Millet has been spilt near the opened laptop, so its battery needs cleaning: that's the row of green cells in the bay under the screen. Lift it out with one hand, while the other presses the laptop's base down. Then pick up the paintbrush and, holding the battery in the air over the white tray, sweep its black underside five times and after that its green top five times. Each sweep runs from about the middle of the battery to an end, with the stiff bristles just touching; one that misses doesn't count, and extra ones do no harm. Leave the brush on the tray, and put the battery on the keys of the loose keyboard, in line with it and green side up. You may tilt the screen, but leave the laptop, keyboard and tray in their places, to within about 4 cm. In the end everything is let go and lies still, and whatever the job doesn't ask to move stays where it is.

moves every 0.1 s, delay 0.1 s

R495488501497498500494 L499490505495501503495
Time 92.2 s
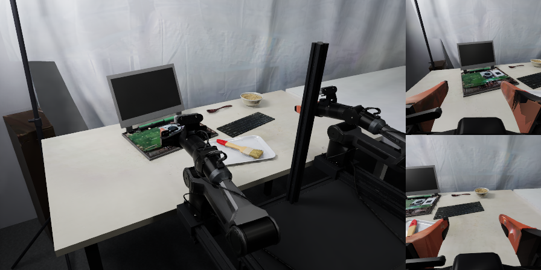C528 R607621541452522585587501548100 L479614475459508591591508541100

R490477501495496500494 L499480509490502506495
R480460506491494500487 L498473514487503508493
R474450510488493499490 L497473516486503509495
R461442518486492499482 L496475517488503508494
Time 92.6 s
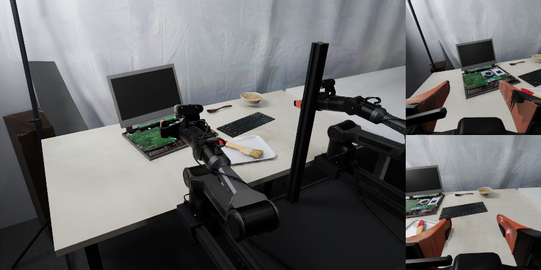C528 R603614542449528581585504552088 L479608477459514590591516538092

R452438523485491499487 L496475518489503509500
R441448528484491498482 L497481515492503507500
R435458531483492497487 L498488511494502505500
R429475533482493495482 L498492511494502503500
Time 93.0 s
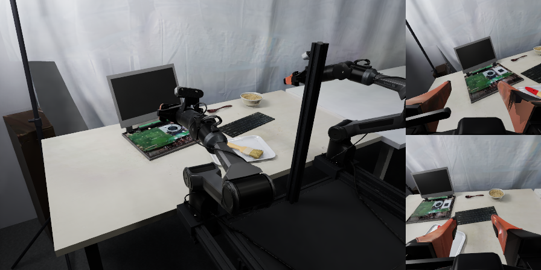C528 R587594549441542569579513560065 L478600482460519590590527534088

R426485533484493494488 L497493513493502503500
R424498531485494493485 L492485531487506507488
R423506528486494493490 L488478547480509511488
R423516523486495492485 L483479564477513514484
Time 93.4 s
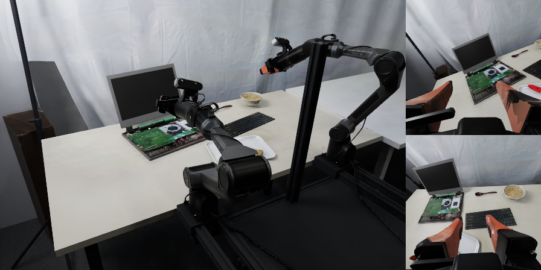C528 R562591560440558555576519563045 L476596489462527589589536528080

R424521519488495492489 L480485573477515513490
R426530514488495492486 L479498578478517512487
R428536511489495492491 L479508578479517511491
R431544506490496492487 L480519576481517511488
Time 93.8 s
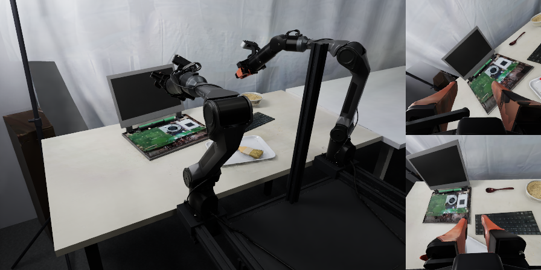C528 R536599566443571541573522564027 L470591512471544585584554501061

R433548501490496492491 L481527575482517509492
R439554495491497492488 L482534572484517509489
R444558493492497492492 L484540570485518508492
R450563491493497493488 L486548565487518507490
